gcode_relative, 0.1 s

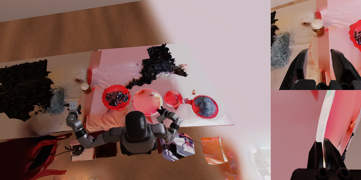R 226 -194 39, 57 52 -64, 45 45 77, 3. L 237 429 254, 86 5 -51, -7 -97 -21, 36. Camera -194 7 1223, 47 -2 -88, -7 -100 -2

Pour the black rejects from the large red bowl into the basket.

T1 G91 G1 X0.0 Y0.1 Z-6.5 A0.0 B0.0 C0.0 S0.0
